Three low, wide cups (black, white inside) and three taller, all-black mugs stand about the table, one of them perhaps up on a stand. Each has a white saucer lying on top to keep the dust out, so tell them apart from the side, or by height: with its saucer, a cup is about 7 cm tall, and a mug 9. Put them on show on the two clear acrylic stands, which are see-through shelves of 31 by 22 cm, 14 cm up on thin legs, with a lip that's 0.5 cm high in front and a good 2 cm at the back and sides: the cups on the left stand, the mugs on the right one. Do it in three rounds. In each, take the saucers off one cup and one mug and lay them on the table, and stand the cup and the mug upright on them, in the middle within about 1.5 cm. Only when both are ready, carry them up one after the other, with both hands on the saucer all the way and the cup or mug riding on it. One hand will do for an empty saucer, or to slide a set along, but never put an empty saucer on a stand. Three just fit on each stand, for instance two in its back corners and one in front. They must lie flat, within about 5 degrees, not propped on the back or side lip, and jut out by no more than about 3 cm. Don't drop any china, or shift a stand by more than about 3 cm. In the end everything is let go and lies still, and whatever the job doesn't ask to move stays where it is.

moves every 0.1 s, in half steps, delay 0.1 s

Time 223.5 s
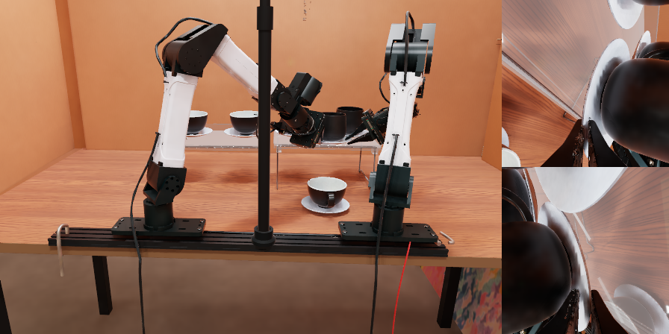C518 R570571538422555529551583477007 L550569533550557565538418542007

R488506499504492494494 L490524501492500503495
R488506497495492490494 L492522501484500499495
R490506499495492490494 L494522498484500499495
R490506501499492490494 L494520498486502501495
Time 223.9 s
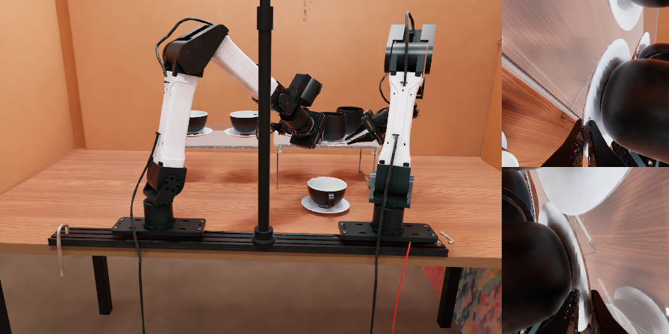C518 R570571539421555529550584478007 L550569533550556565537417543006

R490506501501492490507 L494520498488502501508
R490506501501492490500 L494520498490502501500
R490506501501492490500 L494520498490502501500
R490506501501492490500 L494522498490502503500
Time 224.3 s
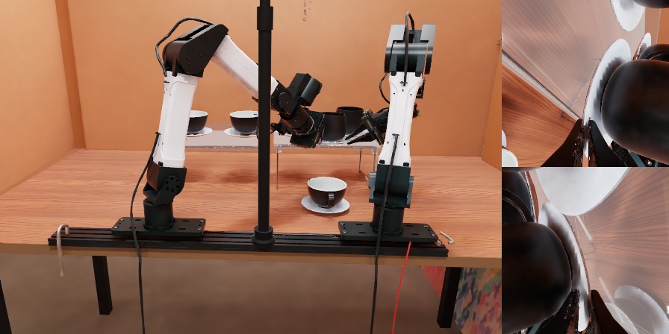C518 R570571539421555528550583477007 L550570533551557565536418544007

R490506501501492492500 L494518498492502503500
R492504505502494494500 L496514502494502502500
R495502508500496496500 L498512506
R494504506 L500510506
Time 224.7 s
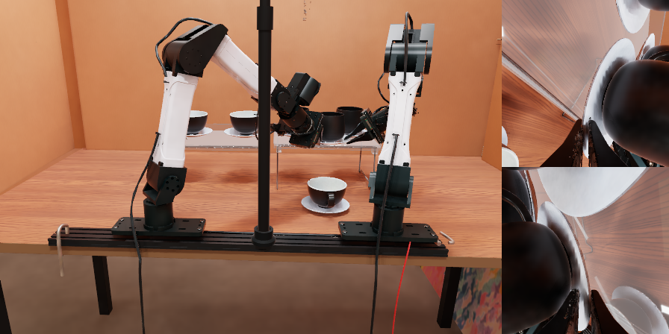C518 R570571539422557527553582479007 L549570533551558563536419546007

R496502504 L500512504
L500512502
L500512502
L500512502
L500512502
L502512502
L500512502
